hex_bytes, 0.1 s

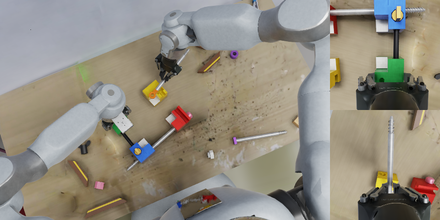R -2 1135 366, -13 97 -19, 79 -2 -61, 13. L -169 1201 226, -1 100 0, -76 -1 -65, 66. Camera 1239, 0 98 22, 100 0 0

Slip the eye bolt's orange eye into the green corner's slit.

7937A583E7ED7E6775FFF800800800800800800C08
